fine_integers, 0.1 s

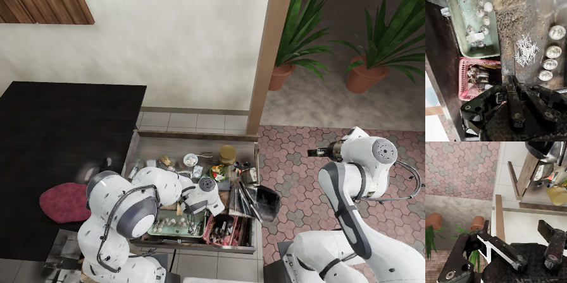R 349 -429 406, 49 1 -87, 0 100 1, 88. L 273 45 14, 0 -1 -100, 96 -28 0, 5. Camera -85 38 1240, 54 -3 -84, -9 -100 -2
34927,-42879,40567,108,26244,170,8780,27251,4487,1414,25034,18855,-39,453

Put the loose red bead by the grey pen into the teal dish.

34927,-42879,40567,108,26244,170,8780,27534,4529,3045,25036,18859,-41,46
